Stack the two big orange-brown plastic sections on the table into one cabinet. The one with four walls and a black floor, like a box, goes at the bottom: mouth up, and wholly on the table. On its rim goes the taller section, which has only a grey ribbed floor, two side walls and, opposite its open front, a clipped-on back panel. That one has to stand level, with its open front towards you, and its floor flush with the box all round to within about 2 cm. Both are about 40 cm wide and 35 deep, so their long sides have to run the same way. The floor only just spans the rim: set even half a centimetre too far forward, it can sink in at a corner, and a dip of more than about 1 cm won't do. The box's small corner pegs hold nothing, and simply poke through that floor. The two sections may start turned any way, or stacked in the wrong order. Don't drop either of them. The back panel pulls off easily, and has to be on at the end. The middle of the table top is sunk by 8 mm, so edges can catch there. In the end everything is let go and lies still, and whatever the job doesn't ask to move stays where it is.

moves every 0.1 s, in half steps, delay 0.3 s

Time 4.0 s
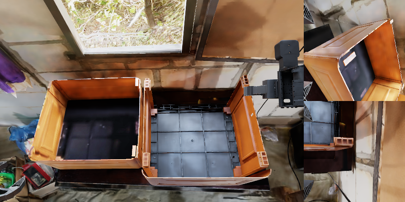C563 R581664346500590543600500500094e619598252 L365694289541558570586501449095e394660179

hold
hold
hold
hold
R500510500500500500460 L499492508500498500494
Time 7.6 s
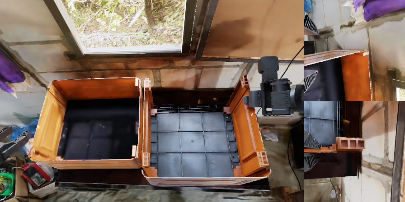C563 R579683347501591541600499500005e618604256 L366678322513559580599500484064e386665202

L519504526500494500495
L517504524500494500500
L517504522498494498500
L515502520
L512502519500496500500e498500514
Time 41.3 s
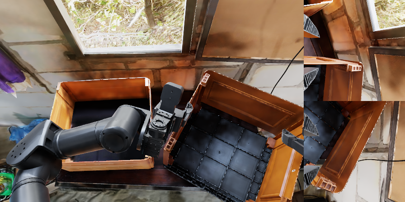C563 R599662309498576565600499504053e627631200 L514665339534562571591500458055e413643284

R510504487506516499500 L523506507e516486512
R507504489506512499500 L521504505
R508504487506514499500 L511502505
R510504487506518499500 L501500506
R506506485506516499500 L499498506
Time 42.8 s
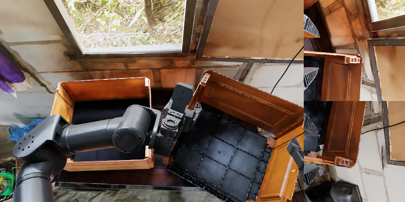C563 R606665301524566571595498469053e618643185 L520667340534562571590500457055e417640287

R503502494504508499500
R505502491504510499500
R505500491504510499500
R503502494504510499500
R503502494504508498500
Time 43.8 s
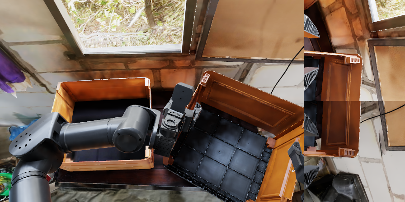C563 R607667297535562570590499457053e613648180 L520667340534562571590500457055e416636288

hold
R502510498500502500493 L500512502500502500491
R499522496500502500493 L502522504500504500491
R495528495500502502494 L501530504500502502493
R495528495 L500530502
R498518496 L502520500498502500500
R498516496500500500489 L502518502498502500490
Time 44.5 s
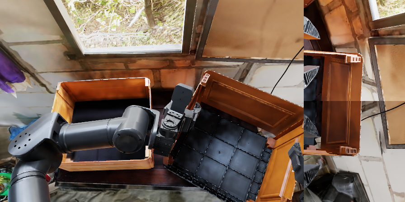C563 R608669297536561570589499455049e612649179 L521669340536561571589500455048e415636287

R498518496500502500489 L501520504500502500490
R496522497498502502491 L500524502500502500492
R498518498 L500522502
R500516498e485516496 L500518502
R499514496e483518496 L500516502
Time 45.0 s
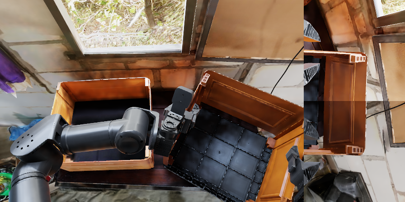C563 R607674296537561570589499454039e609651177 L521674341537561570589500453039e415638287

R500512498 L502516502
R500512498 L502514502
R498510498 L502510500500502500500
R498510498500502500493 L502510500500502500493
R498510498500502500493 L498512502500502502493
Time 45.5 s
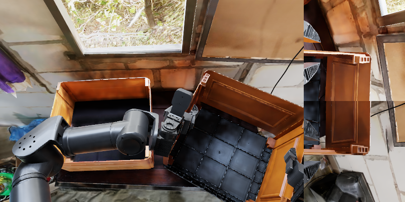C563 R607677295537561570588500453037e606654176 L521678341537561570589500453037e415640286

R498510498500500500494 L498514502500500502495
R500508500 L498512502
R498510498 L500514502
R498512498498502500500 L502514502500502500500
R498514498 L502512500
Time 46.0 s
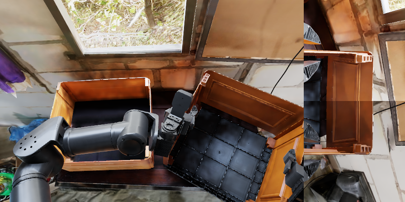C563 R607680295538561569588500452031e604656175 L522680341538561570588500452031e415641286

R500510500 L500512500
R500510498 L500512502
R502506498500500500469 L500510502498500500469
R500504498500500500469 L500504500498500500469
R500502500500500500477 L500502500500500500478
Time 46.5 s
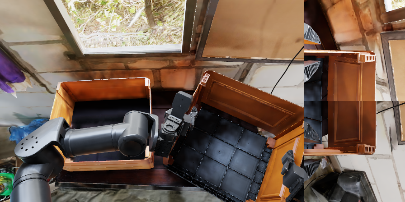C563 R607682295539562569588499452031e603656174 L522682342538561569587500452031e415642286

R494502501500500502495
R494502501500498502495 L502500500500500500495
R494502501500498502495 L502500500500500500495
R494502501
R494502501
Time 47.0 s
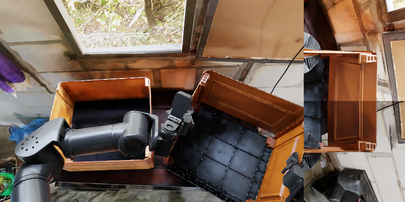C563 R608682294540561569587499451005e602657174 L522683342538562569588500452006e415642285

R494502501
R494502501
R496502501
R496502501
R496502501
R496502501
R497468508498494500495 L497468494500496498495
R500436516498490500495 L493434491500492498495
R508398527504488498495 L495394489502490498495
R510380533506486497495 L497368492505490495496
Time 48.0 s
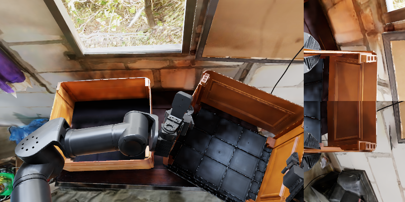C563 R607681294538563568588500452005e605654176 L521682341536563569588501453006e415640286

R510374533506486497495 L499362490505490495496
R510376533504488498495 L496364488505488495496
R508378533504488498495 L498366488505488495496
R506378531504486498495 L498366488505488495496
R506378531504486499495 L498366486505488495496
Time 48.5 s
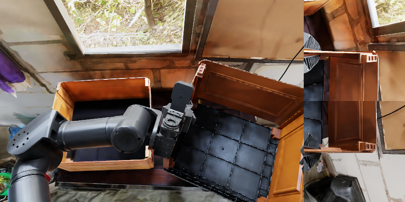C563 R608656300529563572593500462005e619642187 L517658337528564572593501463005e416629289

R502378530504486499495 L494366487508488497496e495334495
R492380533504486499495e525422555 L484366488508488497496
R482382535504484499495e519420558 L479368491508488499496
R477424525504490499495 L475410497508492497496e484404466
R472462516504494501496 L476448503508496497496e476440471
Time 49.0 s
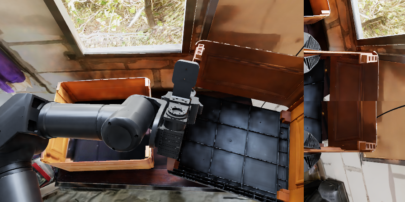C563 R609628308522563575596499473005e628627201 L514630333520564574597500474005e417605290

R467484510 L474474503504496498496
R469482512500496500495 L474472503
R469482512 L474472503504496498496e476466473
R469482512502494500495 L476470503504496498496e476458469
R469480510 L476468505506496497496
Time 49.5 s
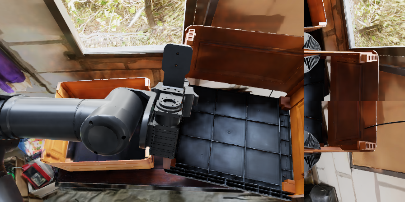C563 R604617312518562576598499478005e630617209 L507619332516563576598501479005e413589284

R475482507 L482474504
R473488508 L481480506e478472473
R469492508500496502495 L476482505e474466467
R465494509 L470482506
R465496509 L472484506504498498496
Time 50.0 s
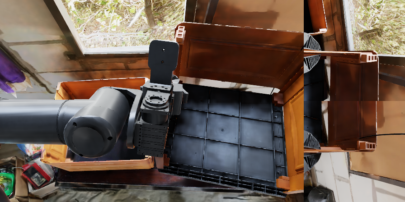C563 R599615314517562577598499480005e631614213 L502617332514563576598501481005e408584280

R465496509 L472484506
R465496509502496500495 L472484506e478480471
R467496508 L474486505504498498496e478476467
R469494508 L476484505
R469494510 L477484507
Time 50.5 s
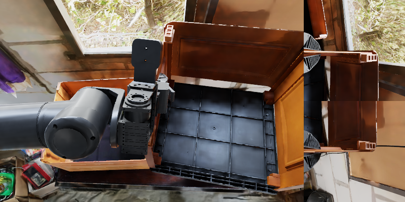C563 R591615317515562577598499481005e631611217 L494617333514563576598501482005e401581274

R467496510500496500495 L475484507
R467496508 L474484505504498498496
R467496508 L474484505e481490474
R465496509 L473484508e480488472
R465496509502496502495 L472482506
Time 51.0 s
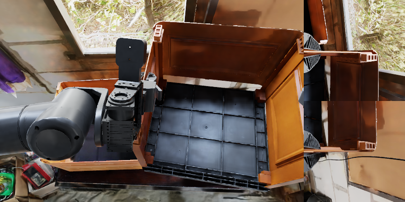C563 R585615319514562577599499483005e630608221 L488617334512563577599501483005e396580269

R467496508 L474484505504498498496
R471494508 L478484505
R471494508 L479484507
R469494508502496500495 L477484507
R467494510 L474486505504498498496
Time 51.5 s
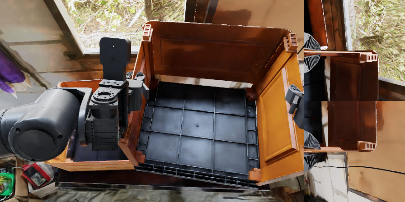C563 R578615321513562577599499484005e629605225 L480617335511563577599501485005e392580264

R465494511 L472484506
R465496509 L472484506
R467494508502496500495 L475484507e483500476
R467494510 L475484507504498498496e485498476
R469494508 L477484507
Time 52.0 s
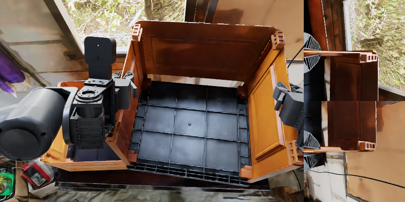C563 R570615323512562577599499485005e628602231 L472617336510563577599501486005e387583260

R469496508 L477484507
R469494508500496502495 L477484507
R467494510 L474484505504498498496
R465494511 L472484506504498498496
R465494509 L473484508506498497496
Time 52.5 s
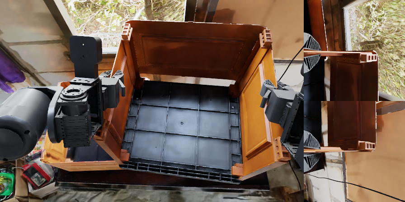C563 R563615325511562578599499487005e626598236 L466617337509563577599501487005e383585256

R467494510502496500495 L475484507506498497496
R467494510 L474484505
R471494508 L478484505
R471494508e487470510 L477482507
R469494510e485466508 L477484507503498496496
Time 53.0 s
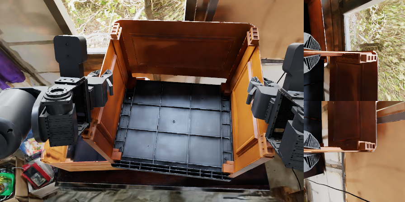C563 R556615327510562578599499488005e623595242 L458617337508563577599501489005e379588253

R467490508502496500495 L475484507
R467492508 L473484508
R465492509 L473482508
R465494511 L473482508504498498496
R465494511502496502495e481470510 L472484506
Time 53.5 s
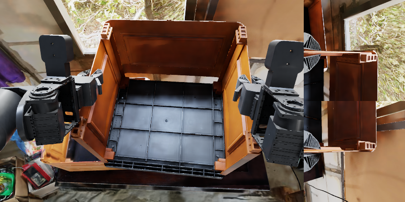C563 R550615329509563577599499489005e620590245 L452617338508563577599501490005e376591250

R471494508e482468504 L478484505504498498496
R471490508 L479482507
R467490508 L475484507
R465492509502496500495 L472484506504498498496
R467492510 L474486505
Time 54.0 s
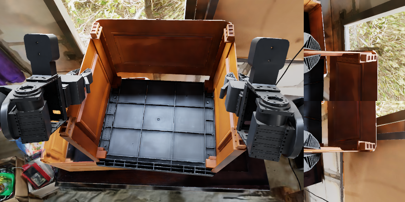C563 R543615331508563578600499490005e615584249 L445617339506563577600501491005e374594246

R467492510e477470507 L474484505
R465492509502496502495e474466505 L472484506504498498496
R467490508 L474484505504496498496
R469490508 L477484507
R469492508 L477484507
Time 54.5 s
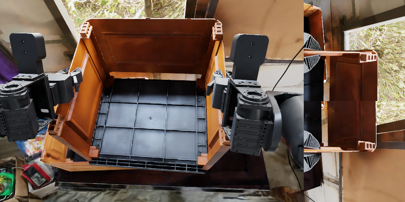C563 R535615334507563578600499492005e610579253 L437617340505563577600501492005e372597244

R467492508502496500495 L474484505
R465492509e473474508 L472484506
R463490509e472472506 L470482506506498497496
R465490509502496502495 L472482506506496497496
R465492511 L472482506
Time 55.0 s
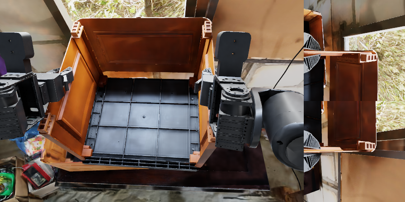C563 R529616336506563578600499493005e604575257 L431617341504563577600501493005e371599241

R465492509 L473482508
R467490508502496502495 L475482507
R467490508 L474482505
R465490509 L472482506504498498496
R465490509 L472480506
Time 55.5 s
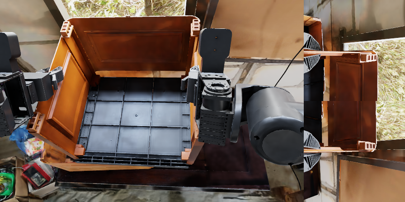C563 R522616338505563578600499495005e598571260 L424617342503563578600501495005e369601239

R465488509502496502495 L472480506504496498496
R465488509e473484508 L472480506504496498496
R463490509e471486508 L470482506506498497496
R463488509504496499495 L470482506506498497496
R469490508 L476480505
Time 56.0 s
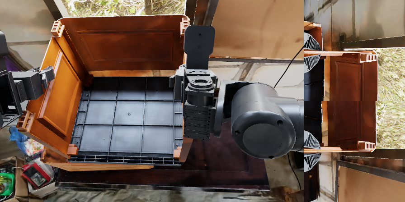C563 R515616340504563578600499496005e593569263 L417617342502564577600501497005e369603237

R469490508 L476480505
R465490509 L472480506
R463490509502496502495 L470480506504496498496
R465490509 L472480506504496498496
R465490507 L472480506506498497496
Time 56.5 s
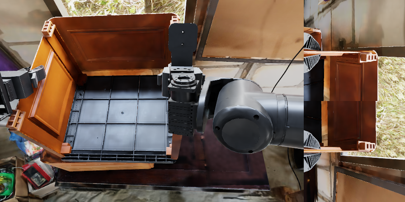C563 R509616342503562578600498497005e587567265 L411617343502563577600501497005e368604236

R463490507 L470480506506498497496
R463490507500496502495 L470480506506498497496
R467490506 L474480505
R467490506e482508514 L476480505504498498496
R467492508e480510517 L474478505
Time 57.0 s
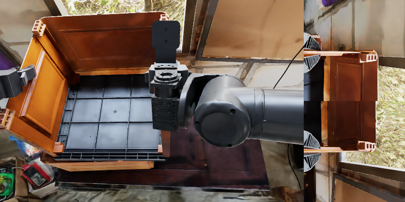C563 R501616344502562578600499498005e580567269 L403617344500563577600501499005e368606235

R465490509502496502495 L472478506506496499496
R469488508 L476478505506496497496
R470490506 L478480505506498497496
R470490504 L478480505
R472490504 L480480505
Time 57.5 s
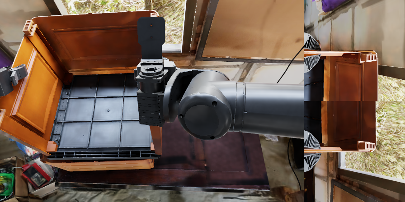C563 R495616346501563578600499500005e575568272 L396617345499563577600501501005e367606234

R474490505502496502495 L482478504
R478490505e491510511 L486480504
R480490503e491512511 L488480504
R480492503 L488480502504498498496
R484490502 L492480501
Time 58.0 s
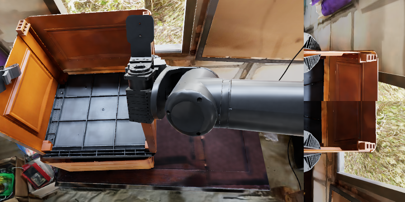C563 R490615348500562578600499501005e571568273 L392617346499563577600501501005e367607233

R486492502 L494480503
R486494502 L495484505506498499496
R486496502 L495486505506498499496
R486496502 L494486503
R486498502 L494488503
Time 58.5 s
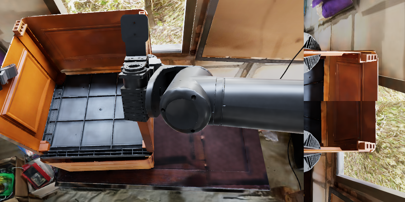C563 R488616348500563578600499501005e569570275 L389618346498564577600501502005e367607233

R486500502 L494488503
R486500502 L495490505
R486498502 L495490505
R486498502e497510508 L494490503
R486500502502496502495e497512508 L492490503
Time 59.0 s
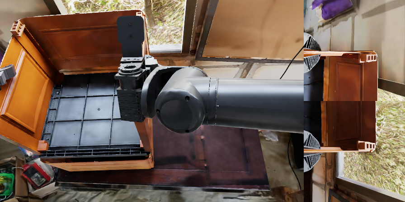C563 R486617349500562578600499501005e567570276 L387618346498563578600501502005e367608233

R486498500 L494490503
R490494499 L498488502
R492492499 L500486502
R492492499 L500486502
R492492499 L500486502
